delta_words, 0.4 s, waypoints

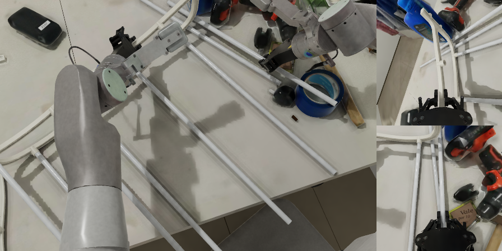R 182 747 482, -35 88 32, 66 0 75, 11. L -120 692 487, 12 58 80, 53 65 -55, 14. Camera 800, 0 92 39, 100 0 0

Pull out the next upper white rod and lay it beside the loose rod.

R left 69 down 7 away 64 tipaway 1 cw 1 tipleft 2 close 11 L right 0 tipaway 0 close 14
